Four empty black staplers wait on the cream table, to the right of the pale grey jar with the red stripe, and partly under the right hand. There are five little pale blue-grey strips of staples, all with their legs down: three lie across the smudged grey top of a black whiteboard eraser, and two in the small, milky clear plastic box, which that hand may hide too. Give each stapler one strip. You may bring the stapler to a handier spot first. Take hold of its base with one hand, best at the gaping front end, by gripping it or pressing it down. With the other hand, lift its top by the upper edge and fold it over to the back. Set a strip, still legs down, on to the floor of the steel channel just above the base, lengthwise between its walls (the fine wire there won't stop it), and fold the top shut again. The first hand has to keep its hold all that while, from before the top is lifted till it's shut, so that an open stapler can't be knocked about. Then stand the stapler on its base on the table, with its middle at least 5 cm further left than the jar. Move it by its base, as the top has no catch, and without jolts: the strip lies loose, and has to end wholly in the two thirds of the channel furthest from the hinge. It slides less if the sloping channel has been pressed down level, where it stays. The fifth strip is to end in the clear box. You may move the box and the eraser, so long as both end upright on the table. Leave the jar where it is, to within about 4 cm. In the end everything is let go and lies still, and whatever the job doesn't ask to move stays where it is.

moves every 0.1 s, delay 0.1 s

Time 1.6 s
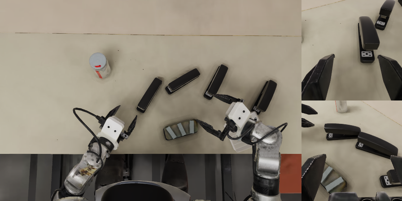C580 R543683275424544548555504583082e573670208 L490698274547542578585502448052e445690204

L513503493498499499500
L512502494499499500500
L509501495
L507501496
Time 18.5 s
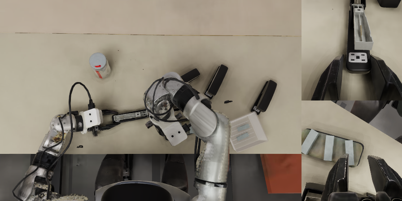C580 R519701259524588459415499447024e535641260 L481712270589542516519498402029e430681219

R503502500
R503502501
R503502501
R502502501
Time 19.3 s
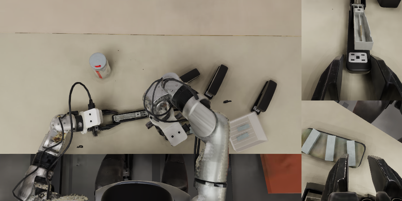C580 R519701259526588460415501447024e535642260 L481712270589542516519498402029e430681219

hold
R503504503500497500500
R506508505500495500500
R505514505500495501500
R503517504501497501500
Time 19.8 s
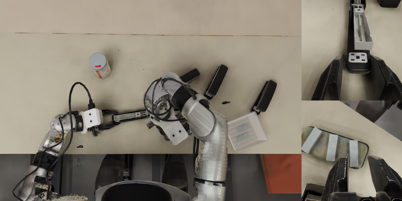C580 R520704259527588460417500444024e534644260 L481712270589542516519498402029e430681219

R501514503
R501509503
R500504502
hold
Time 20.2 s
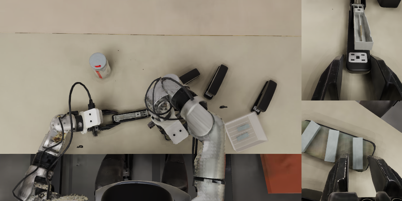C580 R521708260527588461418500443024e534649260 L481712270589542516519498402029e430681219

hold
hold
R500501500500500500485e496497500
R500501499500500500485e496497500
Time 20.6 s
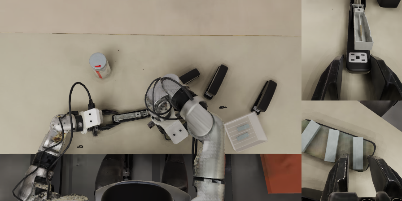C580 R521708260527588462418500443021e534649260 L481712270589542516519498402029e430681219

R501501499499500499493
hold
hold
hold
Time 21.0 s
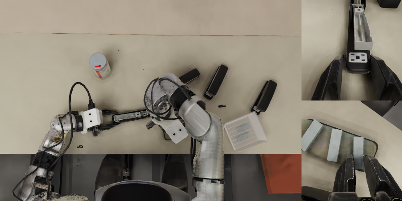C580 R521708261528588462418501442012e533648260 L481712270589542516519498402029e430681219

hold
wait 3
R500495499500501500500
R499489499500502500500
R495488500500509501500
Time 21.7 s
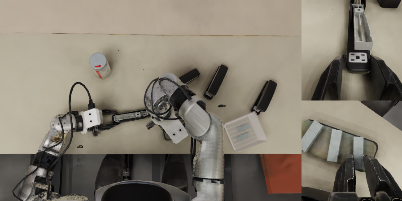C580 R521708260528588462418501443012e533648260 L481712270589542516519498402029e430681219

R491491502501515501500
R488494504501520501500
R486494505502522501500
R486494506502524502500
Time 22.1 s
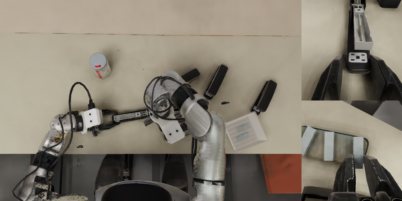C580 R518705261521588458410501457012e533644261 L481712270589542516519498402029e430681219

R485494506502525502500e511493499
R485494506502525501500e511493499
R483494506503524502500
R483494505503523501500
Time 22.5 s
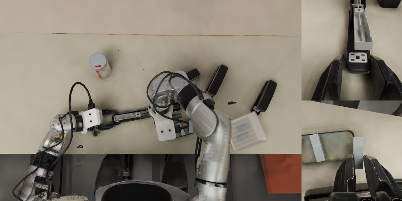C580 R514704262508589455401502485012e536642260 L481712270589542516519498402029e430681219

R483494506503524501500
R483494506503524501500
R483494507503524501500
R483494507504524501500
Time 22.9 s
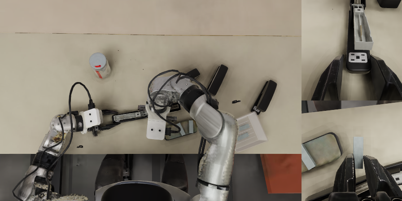C580 R509703263498590457400502510012e538638260 L481712270589542516519498402029e430681219

R484494507504524501500
R484494507504524501500e507489497
R484494507503524501500e506491497
R482493508504524501500
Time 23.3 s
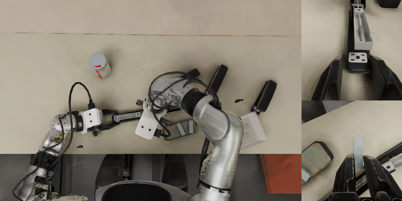C580 R504701264486591462409503541012e539634259 L481712270589542516519498402029e430681219

R482493508504524501500
R482493508504524501500
R483493508504524500500
R483493509504524500500
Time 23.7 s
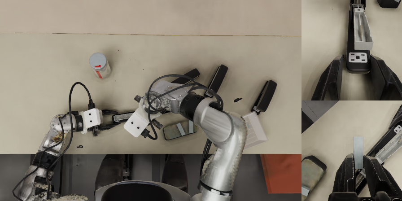C580 R499700266477592469424503565012e539631258 L481712270589542516519498402029e430681219

R483493509504524500500
R483493508503524500500
R483493508504524500500
R482493508504524500500
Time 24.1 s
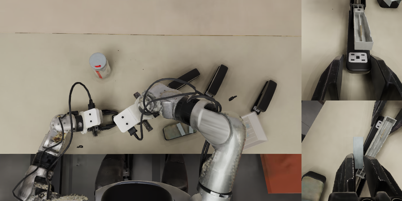C580 R494699267472593478446503584012e538628258 L481712270589542516519498402029e430681219

R483493508504523499500e494498500
R488494508503515500500e497500500
R489494508504513500500
R489495508504513500500
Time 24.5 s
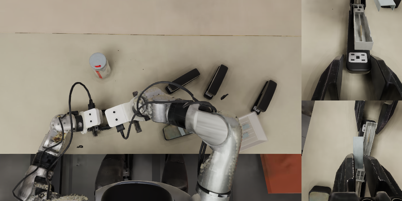C580 R490698268470594486468504595012e535627258 L481712270589542516519498402029e430681219

R490494508504511500500
R492497508504507501500
R494500508504504502500
R494503508504502502500
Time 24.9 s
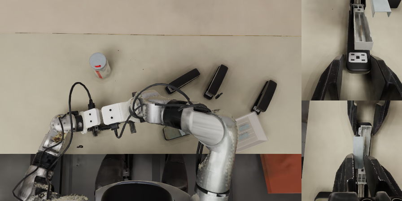C580 R488698269470595489478504598012e534627258 L481712270589542516519498402029e430681219

R496503507504502501500
R496501507504501501500
R497499507504501501500
R497498507504500501500
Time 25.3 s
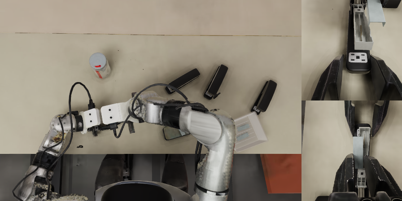C580 R487700269470595490480504598012e533628258 L481712270589542516519498402029e430681219

R497497507504500501500
R498497507503500501500
R498497506503500501500
R498498505503500501500
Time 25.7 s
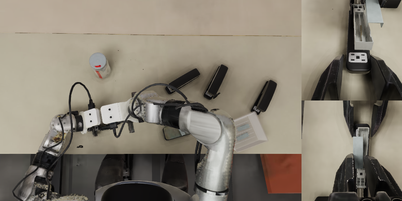C580 R487700269469595491480503598012e533628258 L481712270589542516519498402029e430681219

R498498504
R498498502
R499498501
hold
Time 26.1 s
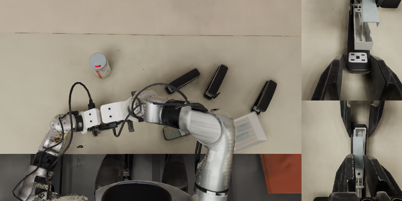C580 R487700270469595492481502598012e533628258 L481712270589542516519498402029e430681219

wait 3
R500501501
R500503502498501500500
R500504503
R501507502
R501508500
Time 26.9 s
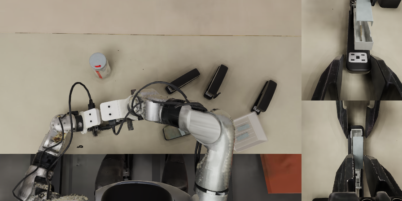C580 R486699271468594492482502598012e533628258 L481712270589542516519498402029e430681219

R501509499
R501508498
R502508498
R502507498
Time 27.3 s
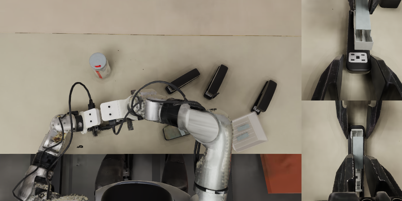C580 R486701271468594492482502598012e532630259 L481712270589542516519498402029e430681219

R502508498
R502509499
R501509500
R501508501
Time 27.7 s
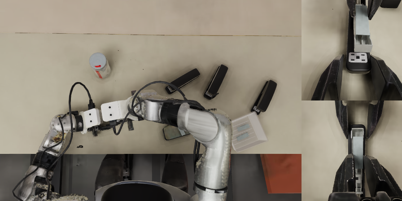C580 R486703271468594492482502598012e532631259 L481712270589542516519498402029e430681219

R501508500
R502510500
R502511499
R502510499
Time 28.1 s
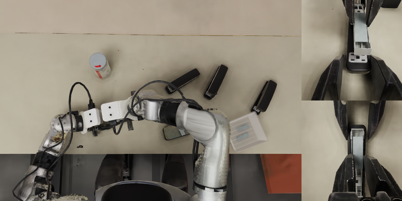C580 R486705271468594491481503598012e532632259 L481712270589542516519498402029e430681219

R503507499
R503505499
R503504499
R503504499
R503504499
R502503499
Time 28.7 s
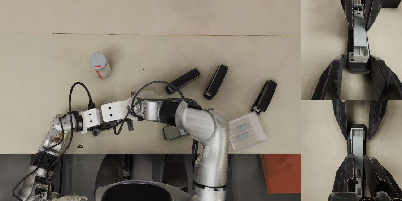C580 R486706271468594492482502598012e532634260 L481712270589542516519498402029e430681219

R501502499
hold
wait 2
R501501500499500499508
R501501500499500499508
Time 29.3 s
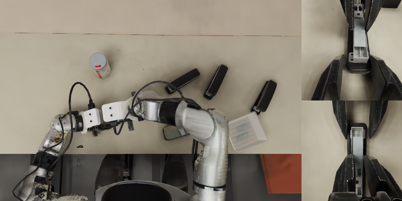C580 R486707271468594492482502598013e532634260 L481712270589542516519498402029e430681219

R501500499499500499505
R501501498
R501501498
R500500498
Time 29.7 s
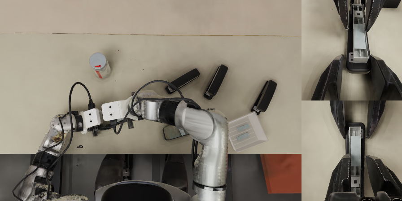C580 R486707272468594492482502598019e531634260 L481712270589542516519498402029e430681219

R500500498
hold
R500497499
R500495499
R500486500
R498478503
R497476504502501502500
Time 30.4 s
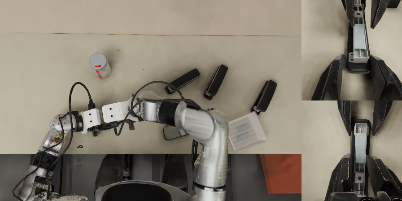C580 R488705270471595490480505598019e531632259 L481712270589542516518498402029e430681219

R495480504502501503500
R496487504501501503500
R495491505502501503500
R495493505502501503500
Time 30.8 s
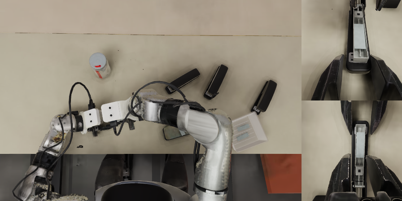C580 R488701270472595489480505598019e532629258 L481712270589542516518498402029e430681219

R495493506503501503500
R495493506503501503500
R496493506502501503500
R496495504
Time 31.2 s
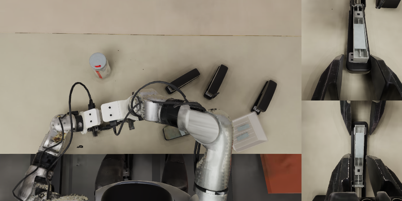C580 R488700270471595490481504598019e532629258 L481712270589542516518498402029e430681219

R497497503
R498498502
hold
hold
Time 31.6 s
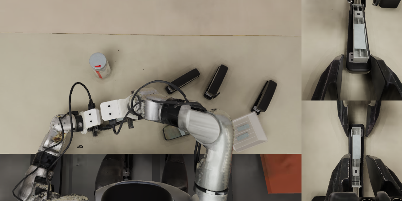C580 R487699271469595491481503598019e532628258 L481712270589542516518498402029e430681219

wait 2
R508500502500500503520
R515500503500500505520
R528501504498499509511
R535503503497497512500
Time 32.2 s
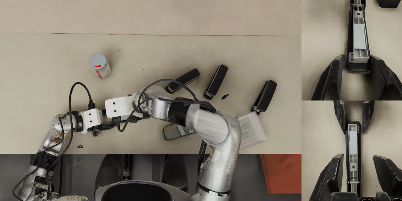C580 R490698273463593492483502599038e538628257 L481712270589542516518498402029e430681219

R536503503498497513500
R534503501498496513500
R535502501498496513500
R536501504498496513500
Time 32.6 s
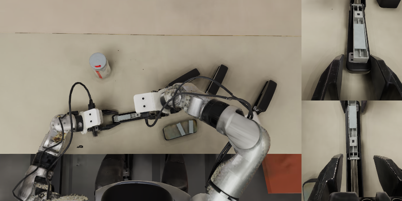C580 R503698275448585490483502599039e553632253 L481712270589542516518498402029e430681219

R536502505498496513500
R536504505498497514500e521526488
R534504506499498513500e517527490
R527512507500498509500
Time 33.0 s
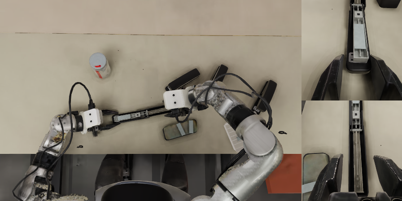C580 R517700277436575486482503598039e562640249 L481712270589542516518498402029e430681219

R521521507502498505500
R513523504
R505519503
R501510501
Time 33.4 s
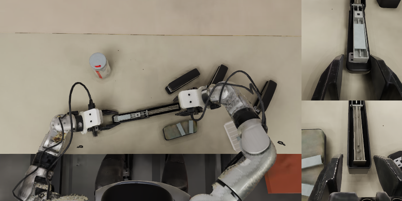C580 R524707278432571486480501598039e563648248 L481712270589542516518498402029e430681219

R500505499
R500502498
R500503497
R500503497498500500483
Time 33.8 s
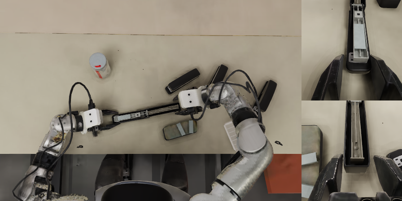C580 R525708279431571486480500598039e562650248 L481712270589542516518498402029e430681219

R499502497498500501483
R499502498499500501490
R499501499
R499501498
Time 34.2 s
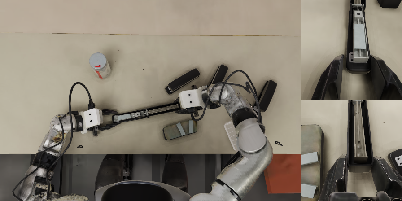C580 R525708279431571485480501598026e562650248 L481712270589542516519498402029e430681219

R499501498
R499501498499499500506
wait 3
R497495499
R496490499
R491479498
R487470497
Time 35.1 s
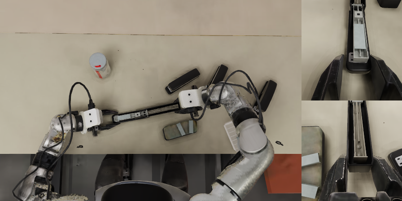C580 R525707278432572485481502598026e562649248 L481712270589542516519498402029e430681219

R478463495
R472461494
R464464491
R459469490
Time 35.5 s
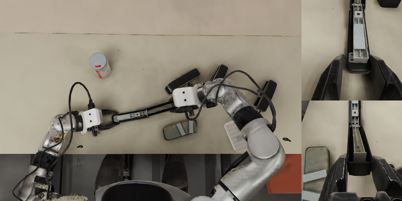C580 R518696278433572486481501598026e564640247 L481712270589543516519498402029e430681219

R457478489e494490503
R456484490e492495506
R467488493
R468496493
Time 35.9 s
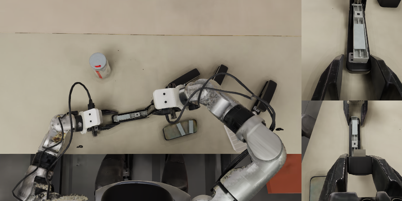C580 R505688275431571485480501598026e561636249 L481712270589543516519498402029e430681219

R465500493
R470501494
R473507495
R471512495
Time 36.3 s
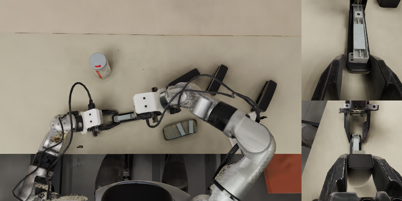C580 R493689272431571484479502598026e556636253 L481712270589542516518498402029e430681219

R475511497
R479516498
R477521498
R484516500
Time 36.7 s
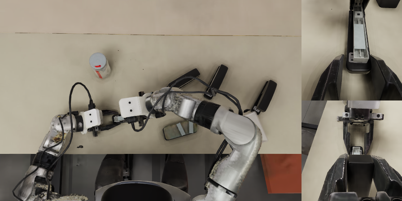C580 R484695270431570484479502598027e550639256 L481712269589542516518498402029e430681219

R490517501
R490521500
R491523501
R496518502e496517500
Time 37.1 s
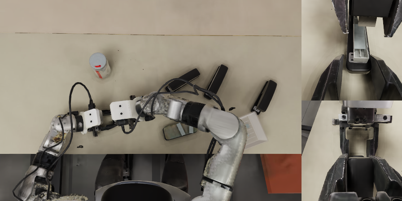C580 R478702269430570484480502598026e545645258 L482712269589542516518498402029e430681219

R500510503e500511499
R502504503
R502501503502500498517
R502500502502500498518
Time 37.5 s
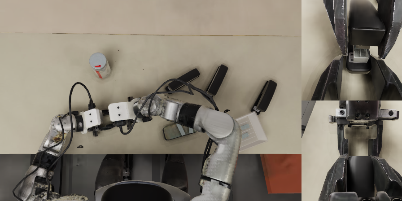C580 R477705269430569485480502598026e544649259 L482712270589542516518498402029e430681219

R501499503502500500511
R500498502
R503492503501500500509
R505486504501500500509
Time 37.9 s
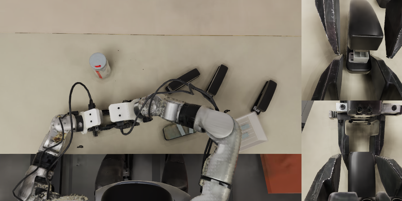C580 R478707268431571485480502598043e544649258 L482712270589542516518498402029e430681219

R512474504501500500505
R516466504
R514469502
R508477499
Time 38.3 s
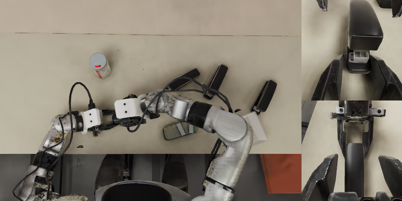C580 R483698271432572487481499598052e549643257 L482712270589542516518498402029e430681219

R503487499
R501493500
R500497501
R500497502
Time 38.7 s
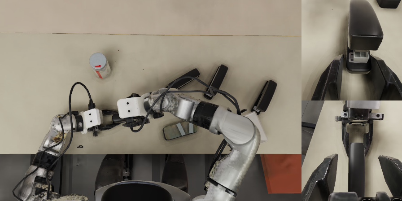C580 R484694270432571485480500598052e551640256 L481712270589542516518498402029e430681219

R500497502
R500497502
R500497502
R499498501
hold
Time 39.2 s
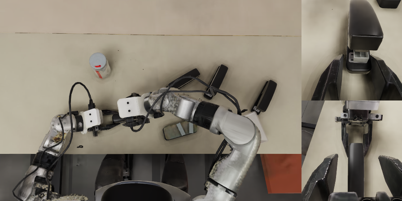C580 R484694270431571486480500598052e551640256 L481712270589542516518498402029e430681219

hold
hold
R508500499 L499495500
R516499499 L499489500
R528499498 L495488500500497500490
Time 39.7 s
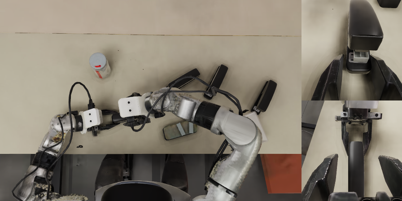C580 R486693271431571487481500598052e552640255 L481712270589543516519499402029e430681219

R536501495 L492489501500495498490
R537502494 L489491502500494498490
R536502492 L483492503500491498490
R538502493499499500500 L478494504500489498490
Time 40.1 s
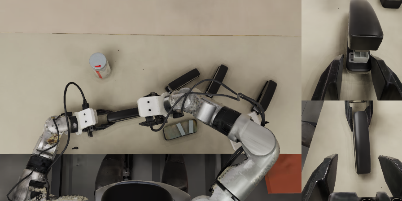C580 R498692271430571488482500598052e561638249 L477710270587544521524498403029e428679216

R540502493 L475495505501487498490
R540502493 L472494506502486497490
R540502493 L469496506501485498490
R540502494 L468495507501485498490
